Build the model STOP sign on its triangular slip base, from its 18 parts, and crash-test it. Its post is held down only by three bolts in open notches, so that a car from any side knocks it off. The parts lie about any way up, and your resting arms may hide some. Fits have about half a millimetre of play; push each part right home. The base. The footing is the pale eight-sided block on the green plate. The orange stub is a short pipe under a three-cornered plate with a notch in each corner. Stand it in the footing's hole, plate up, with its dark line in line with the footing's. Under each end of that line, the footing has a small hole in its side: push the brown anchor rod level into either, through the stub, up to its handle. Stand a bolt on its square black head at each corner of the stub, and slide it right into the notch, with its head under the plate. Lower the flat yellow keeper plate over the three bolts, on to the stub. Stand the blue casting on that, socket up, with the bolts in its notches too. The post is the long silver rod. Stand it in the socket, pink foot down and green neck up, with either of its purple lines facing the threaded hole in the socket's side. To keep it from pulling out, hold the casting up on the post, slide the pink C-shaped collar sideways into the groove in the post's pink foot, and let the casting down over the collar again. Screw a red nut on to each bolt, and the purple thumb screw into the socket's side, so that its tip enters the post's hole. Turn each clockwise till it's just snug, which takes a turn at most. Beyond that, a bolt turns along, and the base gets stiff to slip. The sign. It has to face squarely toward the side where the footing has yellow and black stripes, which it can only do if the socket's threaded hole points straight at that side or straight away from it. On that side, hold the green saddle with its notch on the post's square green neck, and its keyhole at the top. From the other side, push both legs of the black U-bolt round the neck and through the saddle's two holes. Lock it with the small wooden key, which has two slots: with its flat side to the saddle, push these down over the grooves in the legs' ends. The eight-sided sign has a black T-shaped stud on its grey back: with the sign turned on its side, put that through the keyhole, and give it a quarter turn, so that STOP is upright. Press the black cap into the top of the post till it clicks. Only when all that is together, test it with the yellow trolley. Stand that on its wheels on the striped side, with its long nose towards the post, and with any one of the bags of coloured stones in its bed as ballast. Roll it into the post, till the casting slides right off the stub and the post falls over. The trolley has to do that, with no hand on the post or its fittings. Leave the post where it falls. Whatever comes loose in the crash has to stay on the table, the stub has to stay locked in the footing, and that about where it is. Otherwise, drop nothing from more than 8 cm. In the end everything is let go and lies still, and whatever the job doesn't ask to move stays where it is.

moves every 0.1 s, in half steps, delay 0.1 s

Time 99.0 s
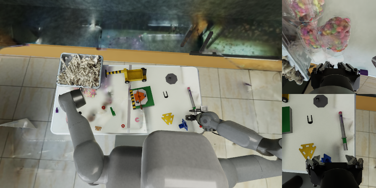C572 R597813311498597526600499510090e650685243 L348847355441575528492529405027e417710308

L488506504
L490504507499504503500
L488504506500506504500
L489504506498506505500
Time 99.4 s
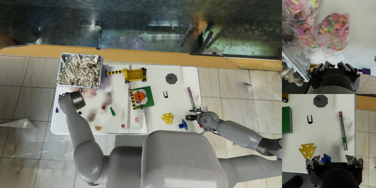C572 R597813311498597526600499510090e650685243 L346848356440574529488528405027e416713306

L489506506498506505500
L491504509500506504500
L490506507
L492508506498504501500
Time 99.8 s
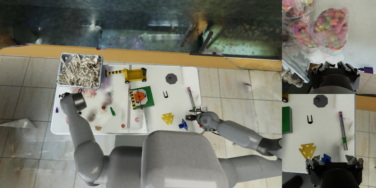C572 R597813311498597526600499510090e650685243 L343849356438572531484527405027e417716305

L493508508
L495504507
L497504506
L498504505
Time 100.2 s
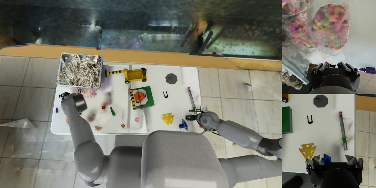C572 R597813311498597526600499510090e650685243 L342850357438572531483526405027e417719304

L499506503
L500504504
L502506504
L502504504
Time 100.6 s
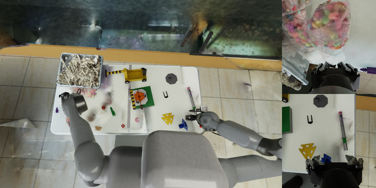C572 R597813311498597526600499510090e650685243 L341851358438572531483526405027e417720303

L503506501
L500500500
L500500500
hold
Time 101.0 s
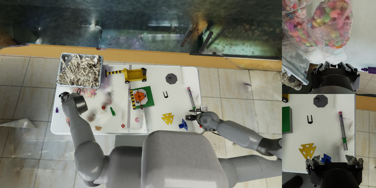C572 R597813311498597526600499510090e650685243 L340851358438572531483526405027e417720303

hold
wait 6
L516482492
L532464483
L539456480
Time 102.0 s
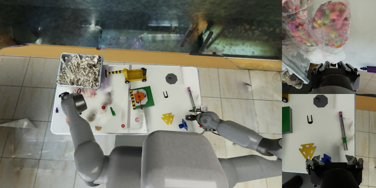C572 R597813311498597526600499510090e650685243 L342848357438572531482526405027e417717305

L541458474
L524476481
L510494493
hold
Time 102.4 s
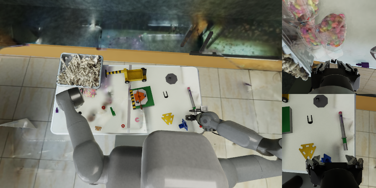C572 R597813311498597526600499510090e650685243 L348842354439573531483526405027e416705309

hold
hold
R452494498
R404490498
R367486495499494503500
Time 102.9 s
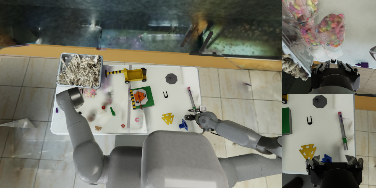C572 R592813311500597526600499507090e649685248 L348842354439573531483526405027e416705309

R366488493499492503500
R368488492498492501500
R367488490498494501500
R376488494501494502500
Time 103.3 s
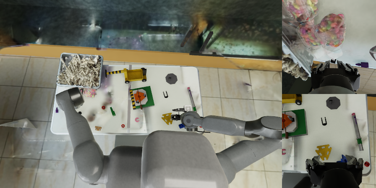C572 R569810311499597526600499507090e640687270 L348842354439573531483526405027e416706309

R388490493499492503500
R419494492498494501500
R446494496
R474498498
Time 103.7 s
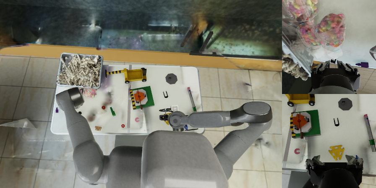C572 R551808310498597526600499510090e630691286 L348842354439573531483526405027e416706309

R488500499
hold
hold
hold
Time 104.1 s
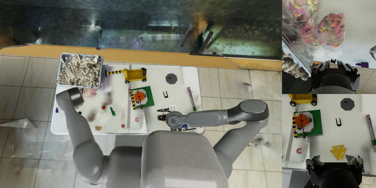C572 R549808310498597526599499510090e628692288 L348842354439573531483526405027e415703309

hold
L531458491504486491500
L561418480508474480500
L587400485510470472500
L591406476508470471500
L597416470508470471500
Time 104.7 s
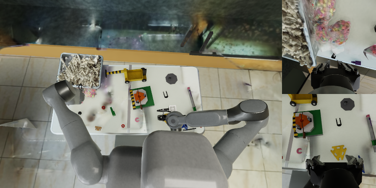C572 R549808310498597525599499510090e628692289 L358826351443578525503532405027e410684308

L605422473509472473500
L617436469506476477500e502410481
L622446471506478477500e516422492
L621456469505482479500
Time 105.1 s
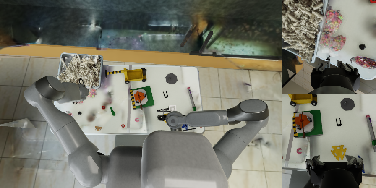C572 R549808310498597525599499510090e628692289 L378811345453586519528535411027e406664303

L618460466504482482500
L625464467506482481500e517454494
L626464469506482481500e530452501
L620466467504484482500
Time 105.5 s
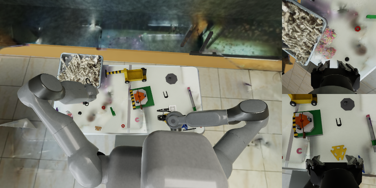C572 R549808310498597525599499510090e628692289 L401803339462591516546534418027e408654301

L622468466504482482500
L625472467506482481500e535466507
L627474468506482481500e553462515
L622476466505482484500
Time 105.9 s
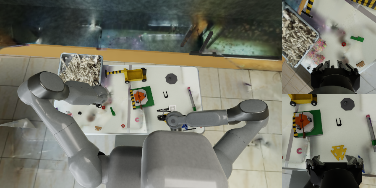C572 R549808310498597525599499510090e628692289 L425797332471595515562530427027e413648301

L624480465506482481500
L627482466505482479500e549478515
L627482463506482481500e558480520
L621492469508480480500
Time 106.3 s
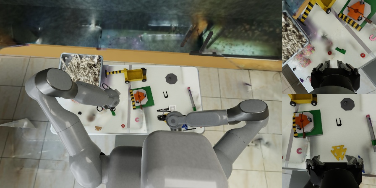C572 R549808310498597525599499510090e628692289 L449794325481597515576524439027e420646304

L620510463506476477500
L611536463507472474500
L610556465509470470500
L592564464506470472500
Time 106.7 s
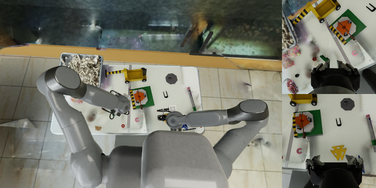C572 R549808310498597525599499510090e628692289 L472797320495598520590514458027e425652309

L580564468505472475500
L553546481504480482500
L535530484501488488500e490556507
L519510497502494495500e488530502
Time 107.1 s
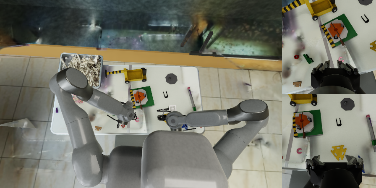C572 R549808310498597525599499510090e628692289 L485808315506597524597501474027e426668315

L508502498
L505498502
hold
hold
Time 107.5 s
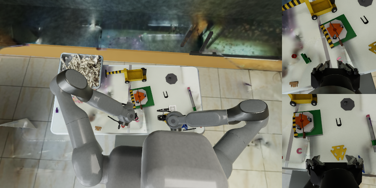C572 R549808310498597525599499510090e629691287 L487809315506597525597500476027e425671315

R548506502
R596510502
R632512502
R632510502
R632512504
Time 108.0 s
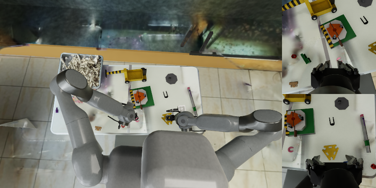C572 R565810310497597525599500513090e639688273 L487809315506597525597500476027e425671315

R633512505500506500500
R621510503500506500500
R608508505502506499500
R575506502
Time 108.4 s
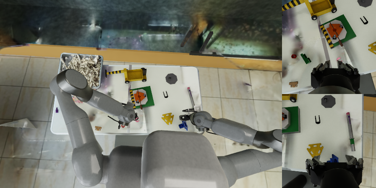C572 R588813311497597525599500512090e648685252 L487809315507597525597500476027e425671315

R550504501
R522502500
R509500500
hold
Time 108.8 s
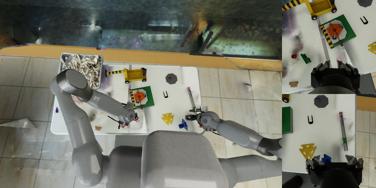C572 R596813312498597526599500511090e650685243 L487809315507597525597500476027e424671314

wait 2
L453504509
L404506516
L372508519
L379508518
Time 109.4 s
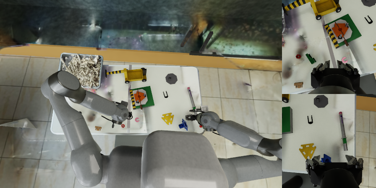C572 R597813312498597526599500510090e650685243 L476810317507597525597499475027e416668310

L378508520
L374508522
L375508524500498500500e430480435
L375508524e435484435
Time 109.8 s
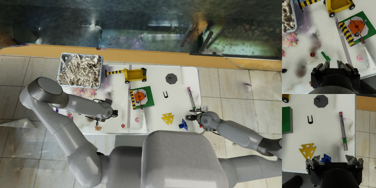C572 R597813312498597526599500510090e650685243 L453812320508597524597498474027e402663299

L384506524
L397506519
L429504514
L451502510
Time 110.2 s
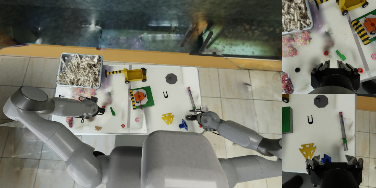C572 R597813312498597526599500511090e650685243 L432813324508597524597498475027e393661289

L479500507e485502483
L488500502e488504486
L496498502
hold
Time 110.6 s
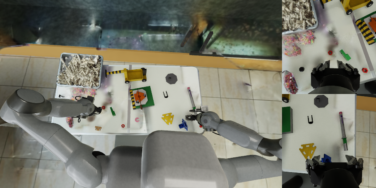C572 R597813312498597526599500511090e650685243 L428813325508597524597498475027e391660287

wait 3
L475464508496516513500
L450428517490534528500
L439414534491542534500
L432424530491542534500e537432497
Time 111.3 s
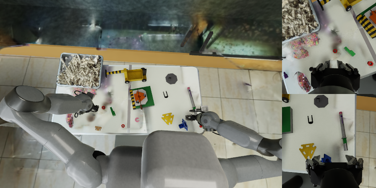C572 R597813312498597526599500511090e650685243 L422804327498598519591509460027e396652288

L411458532491540534500e529466508
L396486543491538534500
L382512543490536532500
L379526545489536531500
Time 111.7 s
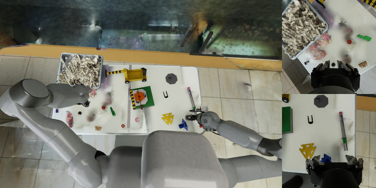C572 R597813312498597526599500511090e650685243 L404797334480597515571525434027e403645291

L377536541490534532500
L380540542491534531500e513558543
L385550539491534530500e502572535
L387556538490532528500
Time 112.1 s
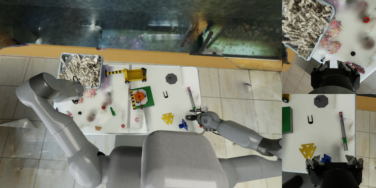C572 R597813312498597526599500511090e650685243 L380805342463591516544533416027e409654301

L400570538490534528500
L402576537491534531500e510610533
L417594527490536532500e506630524
L431606524491534530500
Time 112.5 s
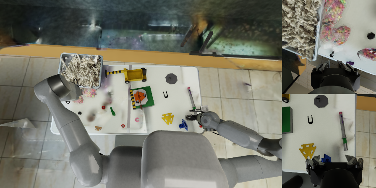C572 R597813312498597526599500511090e650685243 L360819350449583521514533407027e412674308

L444614522491536530500
L448614525491536530500
L456586520494522519500e511624478
L465556520499510507500e492582472
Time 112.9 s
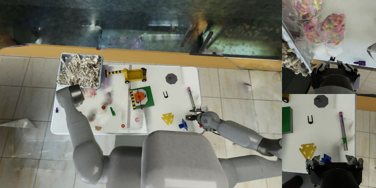C572 R597813312498597526599500511090e650685243 L349841353439574529485526404027e417702310

L472524519
L485518510
L494510505
L501504502
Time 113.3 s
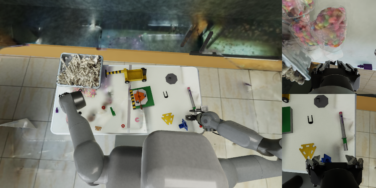C572 R597813312498597526599500511090e650685243 L344847356438572531482526405027e417713307

L504502500
L504502500
L504502500
L504502500
L504502500
hold
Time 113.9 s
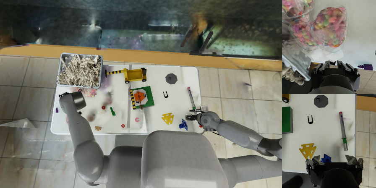C572 R597813312498597526599500511090e650685243 L344847356438572531482526405027e417713306

hold
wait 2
R452496498
R406490497
R371488495
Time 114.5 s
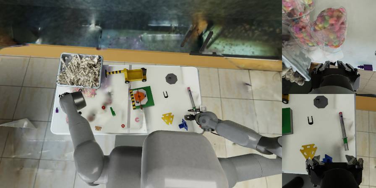C572 R592813311499596526600499508090e649685248 L344847356439572531482526405027e417713306

R369488495
R368488494
R368488492
R379490493
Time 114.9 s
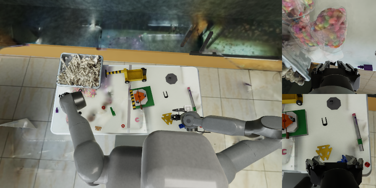C572 R569810311499597526600499508090e640687270 L344847356439572531482526405027e417713306

R389492494
R421496496
R446498496
R478500500
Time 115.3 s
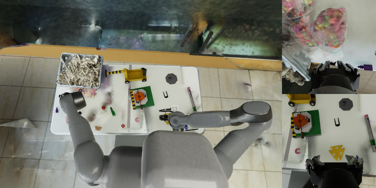C572 R551808310498597526599500510090e629690287 L344847356439572531482526405027e417713306

R491500500
hold
hold
L523454493501490493500
L547408487505480484500
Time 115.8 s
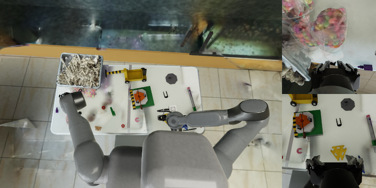C572 R549808310497597526599500511090e628691288 L345846355439573530484526405027e416710307

L559382488508476480500
L560388473505476479500
L566394471504476478500
L566394475505476479500
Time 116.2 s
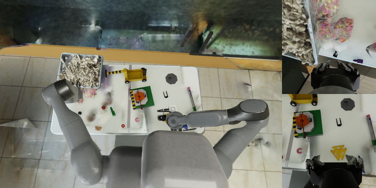C572 R549808310497597526599500511090e628691289 L356823353444579524503532405027e411682308

L574406473506478481500
L580416472506478481500e475404456
L593436466503480480500
L602444470506482481500
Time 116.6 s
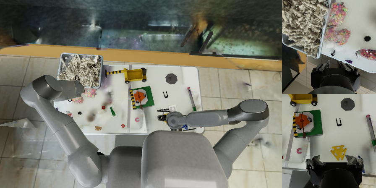C572 R549808310497597526599500511090e628691289 L371804349451585519523534409027e406660301

L610454468504482482500
L611458467505482484500e524444490
L613460471507484483500e537442497
L608456469503484485500
